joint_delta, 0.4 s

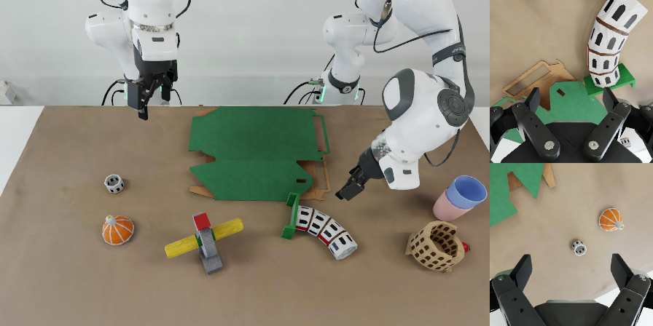R joints 12 -11 11 -109 -9 103 -37, 493 -220 322, 16 -15 -98, 88 -43 21, 88. L joints -1 16 -12 -100 -15 110 -56, 599 255 150, -11 -28 -95, 80 -60 8, 87. Camera 1045 -31 878, -58 3 -81, 2 100 2

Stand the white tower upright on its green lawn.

R567465543432409567258500 L455619498566423567271500
